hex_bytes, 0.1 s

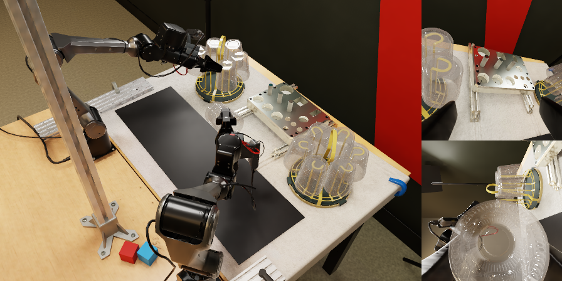R 44 754 762, 0 8 100, 3 100 -8, 75. L 8 737 1007, 87 47 16, 39 -45 -80, 89. Camera 969, 0 74 68, 100 0 0

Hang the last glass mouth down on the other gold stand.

805804807800800800A8E6FC8F079D70582A67E186
